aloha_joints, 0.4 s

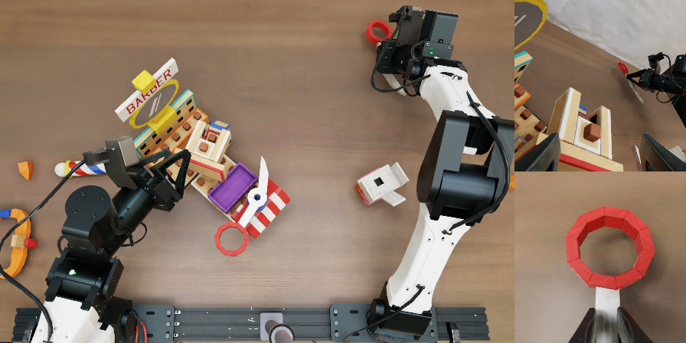R joints -10 130 92 -11 -19 -3, 572 -292 53, 67 21 -72, 8 -98 -21, 15. L joints -13 39 19 5 19 -37, 271 129 209, 82 -53 -24, -27 -71 65, 51. Camera 32 -2 896, 29 -1 -96, 0 -100 1
[-0.220, 0.674, 0.325, 0.094, 0.340, -0.647, 0.54, -0.170, 2.269, 1.602, -0.191, -0.331, -0.048, 0.16]

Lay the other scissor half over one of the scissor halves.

[-0.448, 0.835, 0.289, 0.553, 0.130, -0.880, 0.53, -0.147, 2.059, 1.447, -0.089, -0.546, 0.213, 0.00]
